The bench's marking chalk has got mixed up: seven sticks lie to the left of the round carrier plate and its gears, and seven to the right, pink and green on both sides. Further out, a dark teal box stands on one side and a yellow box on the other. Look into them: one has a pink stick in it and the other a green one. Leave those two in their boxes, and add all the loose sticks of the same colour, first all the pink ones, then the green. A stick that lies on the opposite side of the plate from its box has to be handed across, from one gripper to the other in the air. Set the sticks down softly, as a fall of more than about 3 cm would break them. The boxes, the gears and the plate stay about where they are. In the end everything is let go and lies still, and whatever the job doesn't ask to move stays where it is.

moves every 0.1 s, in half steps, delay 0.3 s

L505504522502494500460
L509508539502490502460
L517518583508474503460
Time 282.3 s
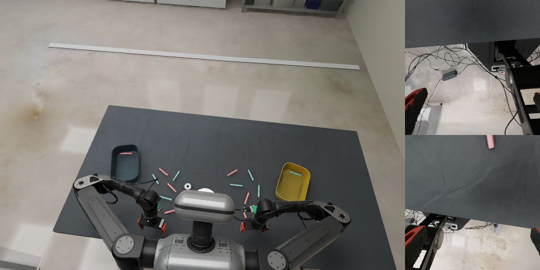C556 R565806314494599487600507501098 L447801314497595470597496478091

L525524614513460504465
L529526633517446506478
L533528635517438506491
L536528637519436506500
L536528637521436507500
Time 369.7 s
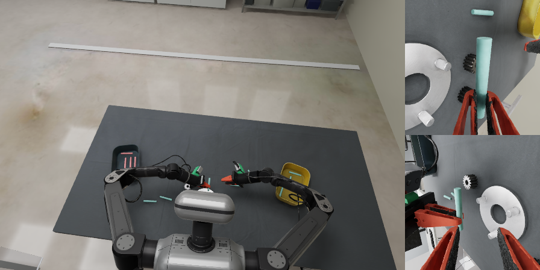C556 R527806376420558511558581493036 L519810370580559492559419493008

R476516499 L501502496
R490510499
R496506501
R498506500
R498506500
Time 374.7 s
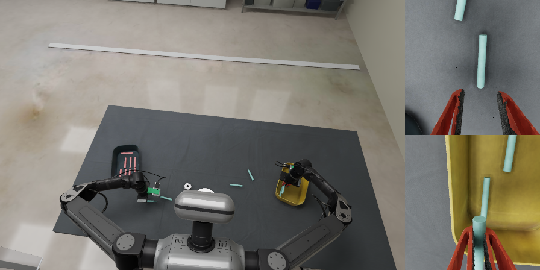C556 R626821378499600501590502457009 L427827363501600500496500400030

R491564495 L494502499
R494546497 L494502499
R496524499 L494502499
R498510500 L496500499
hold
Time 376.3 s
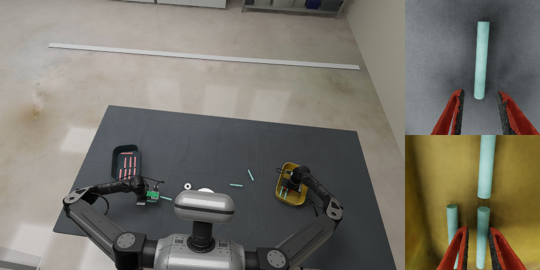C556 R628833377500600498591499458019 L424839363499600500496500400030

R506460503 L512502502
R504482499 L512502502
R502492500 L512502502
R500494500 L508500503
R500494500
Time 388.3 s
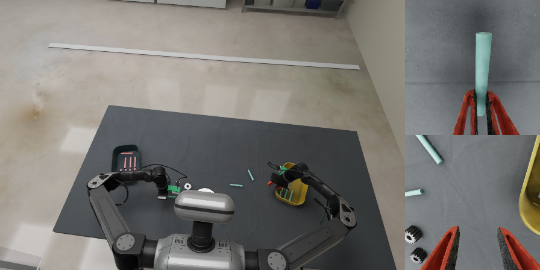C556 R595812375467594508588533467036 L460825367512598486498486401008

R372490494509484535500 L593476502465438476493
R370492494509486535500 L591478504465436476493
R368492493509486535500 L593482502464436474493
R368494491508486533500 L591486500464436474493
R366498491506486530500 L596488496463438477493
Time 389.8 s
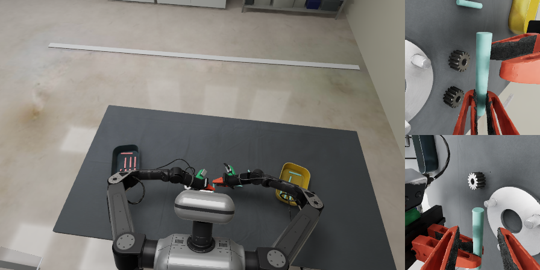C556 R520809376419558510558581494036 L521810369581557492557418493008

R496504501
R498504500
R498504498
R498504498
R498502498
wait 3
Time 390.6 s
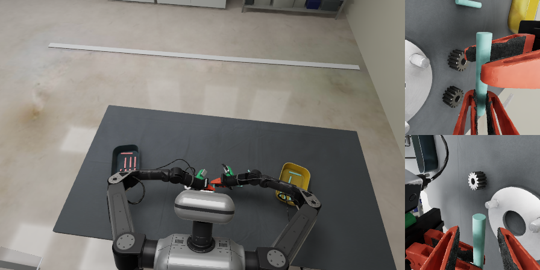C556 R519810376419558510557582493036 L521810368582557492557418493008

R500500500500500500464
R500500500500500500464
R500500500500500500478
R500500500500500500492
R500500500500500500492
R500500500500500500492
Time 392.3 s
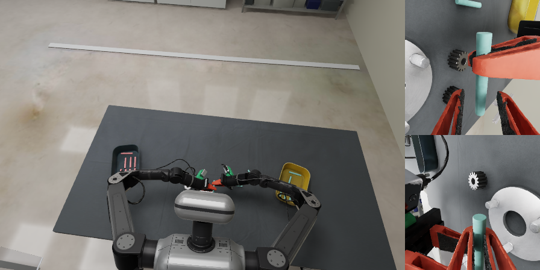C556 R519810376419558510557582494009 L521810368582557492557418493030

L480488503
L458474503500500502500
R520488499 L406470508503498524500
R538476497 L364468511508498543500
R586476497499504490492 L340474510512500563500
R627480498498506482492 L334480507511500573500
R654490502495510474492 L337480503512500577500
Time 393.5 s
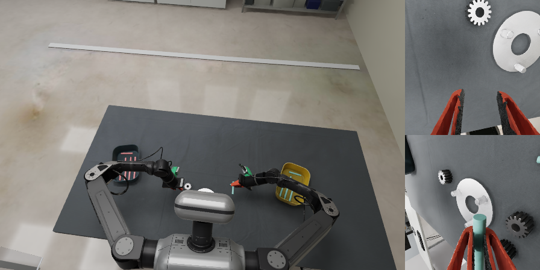C556 R556810373435576508574565484009 L464803366513599499598487488030

R656504502493516461492 L464492503501500510500
R654504502493518461492 L482494502
R653504500491516463492 L492496503
R651506499491516463492 L494496503
R651508499491514465492 L494496503
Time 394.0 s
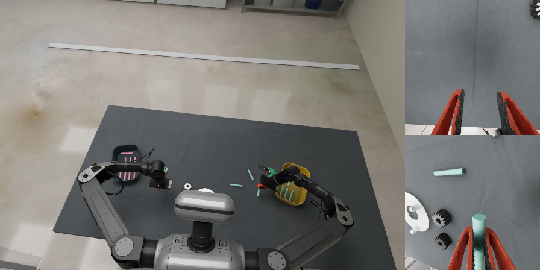C556 R589813372462592507588538472009 L454802366501600500599499489030

R647508497492512467492 L492496503
R643522496492512471492 L494498503
R637536497493510475492
R604564495494508483492
R571588491495506491492
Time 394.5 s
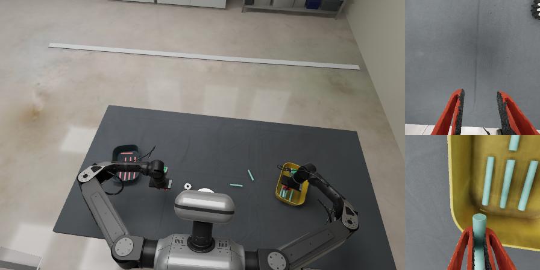C556 R625817373492600503591509460009 L453802366500600500599500488030

R525592493
R501584492
R493562493
R493546495
R498524496
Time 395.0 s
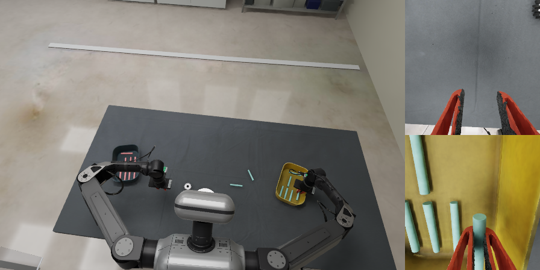C556 R642835372500600501590500455009 L453802366500600500599500488030

R498510498
hold
hold
hold
R500500500500498500514
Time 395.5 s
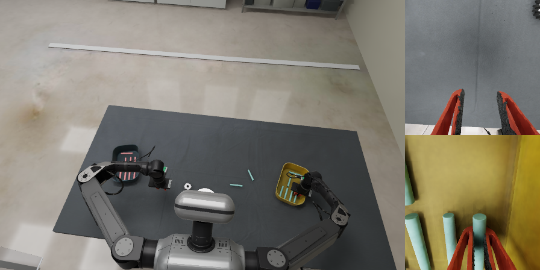C556 R642839371500600500590500456009 L453802366500600500599500488030

R500500500500500500511
R500500500500500500508
hold
hold
hold
R500478500
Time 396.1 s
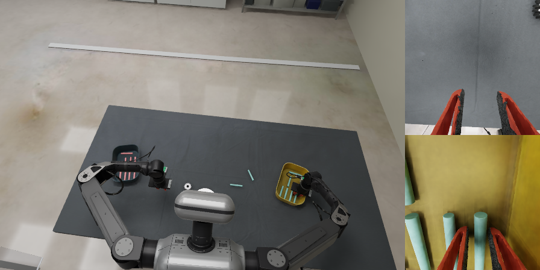C556 R642839371500600500590500456019 L453802366500600500599500488030

R500458500
R487416508
R480382519502498500500
R441394544506482499500
R405420563506470501500
R376454570504458501500
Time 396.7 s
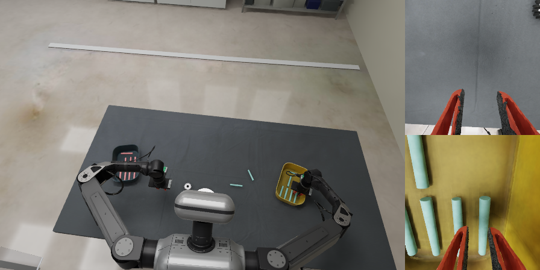C556 R639828371501600497591498458019 L453802366500600500599500488030

R358476575502448502500
R354490575502442502500
R354496573502442500500
R354502571500444500500
R356508571500448500500
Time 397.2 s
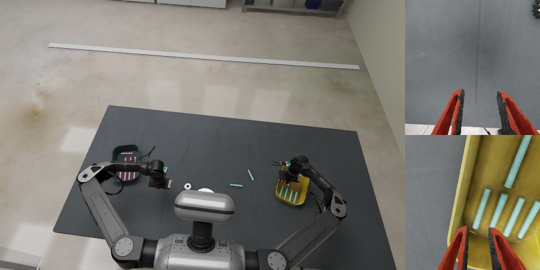C556 R611818386500600500600500495019 L453802366500600500599500488030

R369522563500458500500
R382534553500466502500
R421540532500480502500
R451544512498492500500
R482528500
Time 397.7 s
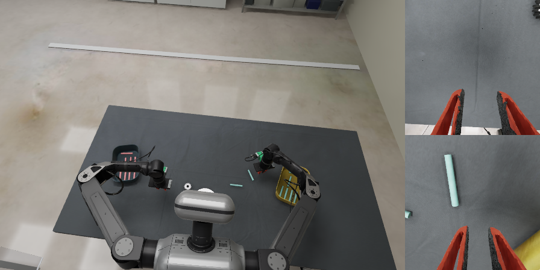C556 R586821401501600501596499529019 L453802366500600500599500488030

R494512499
hold
hold
hold
hold
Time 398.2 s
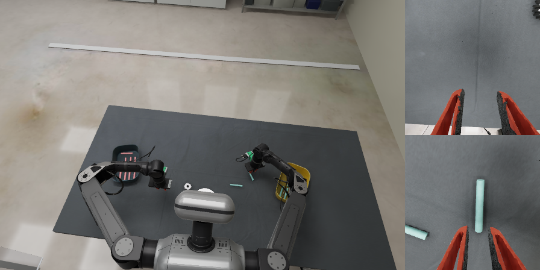C556 R580826402500600500595500532019 L453802366500600500599500488030

R504520499502500500511
R504538499502502500511
R501558494498502500507
R499568492
R493554495
R491538493
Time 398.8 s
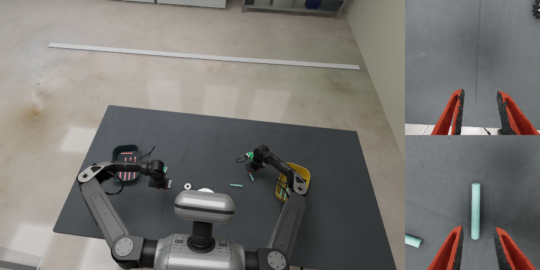C556 R582833403501600501595499530030 L453802366500600500599500488030

R492518497
R496506499
R496502501
hold
hold
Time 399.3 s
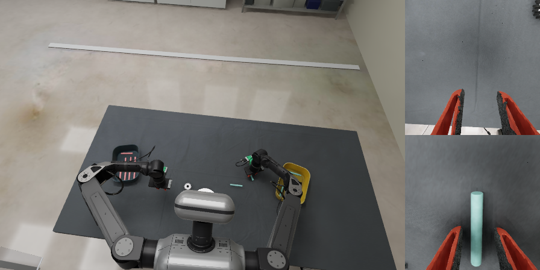C556 R581839403500600500595500530030 L453802366500600500599500488030

hold
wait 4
R500500500500502500470
R500500500500502500470
R500500500500500500483
R500500500500500500492
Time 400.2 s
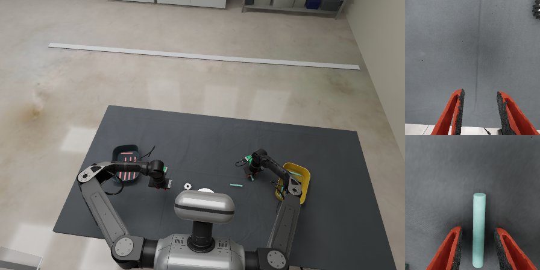C556 R581840403500600500595500531013 L453802366500600500599500488030

R500500500500502500492
R500500500500500500492
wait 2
R500476500
R500452500
R522408497500514500492
R545368502504530499492
R601376501506544497492
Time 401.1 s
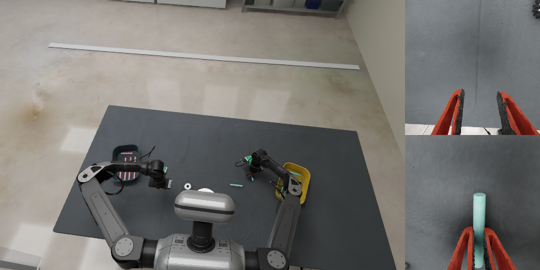C556 R579836401500600499595500530009 L453802366500600500599500488030

R639402496504552498492
R665446485502560498492
R673474480502564498492
R670500476500560500492
R664514475500554500492
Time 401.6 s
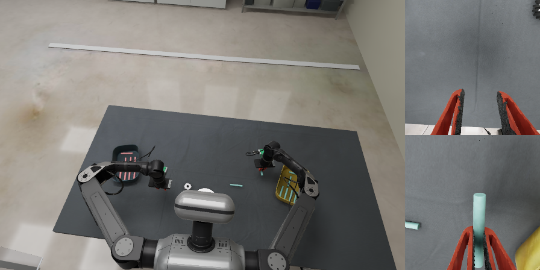C556 R602816400501600500600500491009 L453802366500600500599500488030

R614556479500538500492
R562594484500524500492
R516606486496510501492
R491598491
R485568496
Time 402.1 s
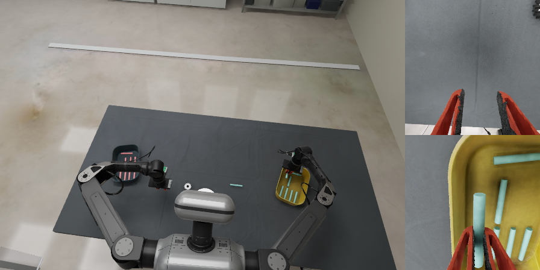C556 R632826396501600502590500456009 L453802366500600500599500488030

R488548498
R492524499
R496508499
hold
hold
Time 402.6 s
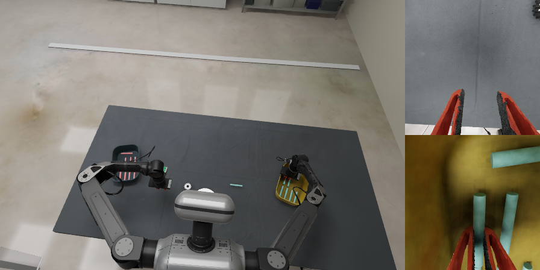C556 R631838395501600500590499456009 L453802366500600500599500488030

hold
R498498500500500500514
R500498500500500500511
R500498502500500500508
hold
hold
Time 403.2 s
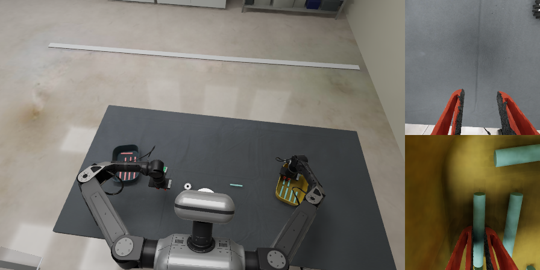C556 R630838395501600500590499456019 L453802366500600500599500488030

hold
R500478500
R500458500
R498412502502496500500
R502376502504492499500
R462384501504464499500
R421412496504440499500
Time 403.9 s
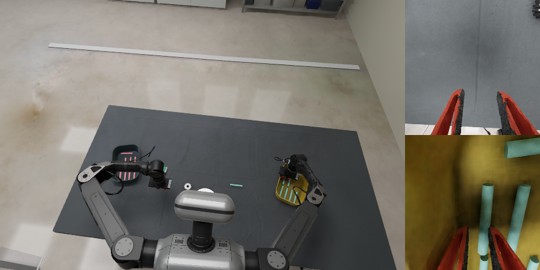C556 R627830394500600498592500460019 L453802366500600500599500488030

R396452491504426499500
R392476490502422500500
R402490488500422500500
R404496490500422500500
R400498491500422500500
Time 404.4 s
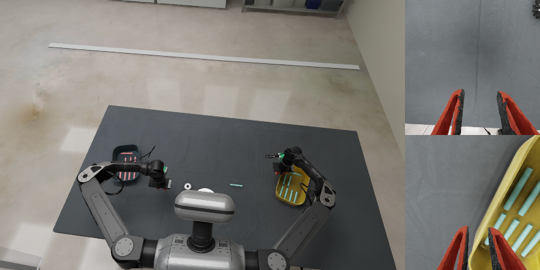C556 R610815392500600500600500507019 L453802366500600500599500488030

R398500491500422500500
R398504491500422500500
R396506489500422500500
R388512488500422500500
R381520485500420500500
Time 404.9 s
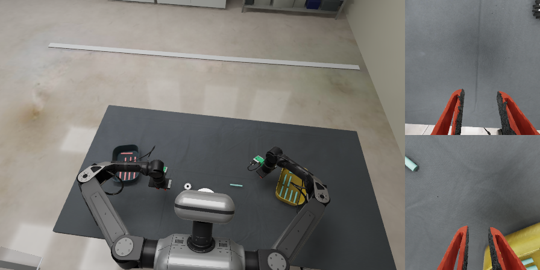C556 R585814390500600501567500574019 L453802366500600500599500488030

R385540485500430500500
R393556485498440500500
R428560487498464500500
R456554487498484500500
R483532494
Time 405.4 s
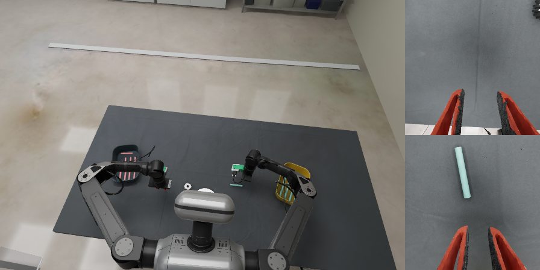C556 R564820389500600502517498598019 L453802366500600500599500488030

R498514496
R500504500
hold
hold
hold
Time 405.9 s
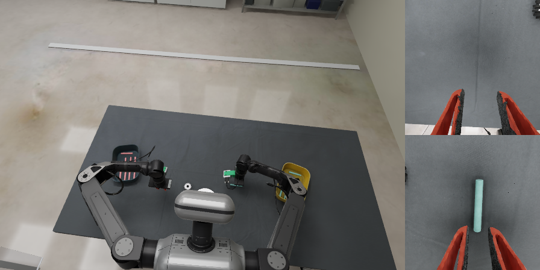C556 R558826387500600501510499599019 L453802366500600500599500488030

R502522502500502500511
R502542500500504500511
R501560496498504500507
R495566493
R495552493
R493538491
R495518495
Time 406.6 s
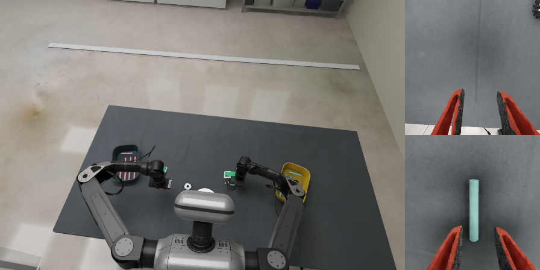C556 R559835388500600502513498599030 L453802366500600500599500488030

R496508499
hold
hold
hold
hold
